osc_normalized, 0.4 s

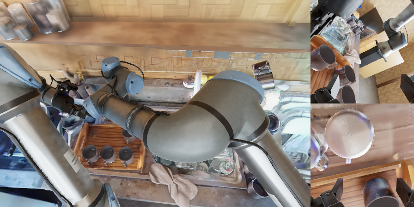R 522 230 79, -22 -10 -97, -12 -99 12, 79. L 446 354 200, -33 -92 -20, -53 1 85, 88. Camera 70 1 870, 57 10 -82, 11 -99 -5

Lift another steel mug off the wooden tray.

[0.277, 0.066, -0.013, 0.037, -0.274, -0.536, -0.81, 0.000, 0.000, 0.000, 0.000, 0.000, 0.000, -0.99]
